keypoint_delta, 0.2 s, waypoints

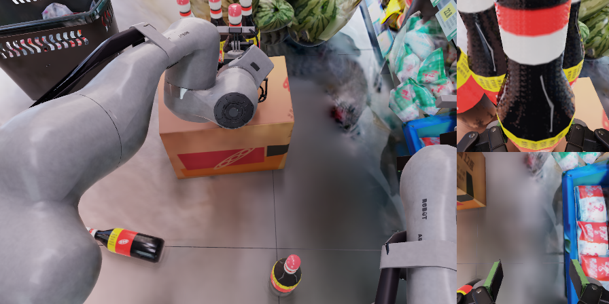R 370 609 335, 1 88 47, 100 0 -1, 88. L -7 622 659, 1 49 87, 100 0 -1, 66. Camera 987, -4 85 52, 100 5 0

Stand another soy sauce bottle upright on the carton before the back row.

R501500501495500499504500499 L500503497521498502479498502
